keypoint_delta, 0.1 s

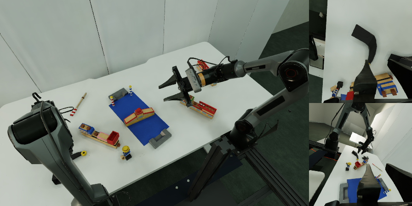R 38 516 469, -94 17 -29, -34 -42 84, 45. L -368 717 339, -2 99 -14, -70 8 71, 54. Camera 804, 0 78 63, 100 0 0

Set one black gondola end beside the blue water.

R500500500501502497499498504 L495505499500499497496502506
